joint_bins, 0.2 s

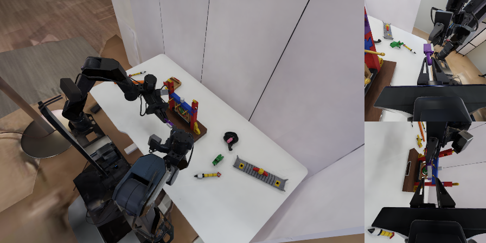R joints 22 94 -20 -50 34 -84, 283 -115 211, 49 80 -34, 46 10 88, 27. L joints -34 128 -54 -60 -63 -13, 293 -46 194, -15 -98 -13, -90 8 44, 12. Camera 30 -471 900, 37 43 -82, 76 -65 0

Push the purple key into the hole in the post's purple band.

132 134 126 123 124 130 74 128 128 128 128 128 128 0
